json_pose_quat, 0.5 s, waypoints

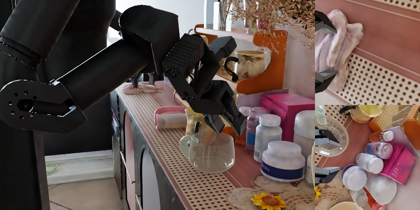R 296 -240 110, 57 20 -80, 52 -84 16, 47. L 235 593 28, -3 10 -99, -90 -44 -1, 79. Camera 1 -900 363, 19 94 -27, 98 -20 -1
{"right": {"position": [0.296, -0.240, 0.110], "rotation": [0.011, -0.906, -0.281, -0.317], "gripper": 0.047}, "left": {"position": [0.235, 0.593, 0.028], "rotation": [0.035, -0.846, 0.530, 0.041], "gripper": 0.079}}

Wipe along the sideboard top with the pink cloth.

{"right": {"position": [0.297, -0.240, 0.110]}, "left": {"position": [0.234, 0.533, 0.026], "rotation": [0.017, -0.849, 0.528, 0.020], "gripper": 0.078}}
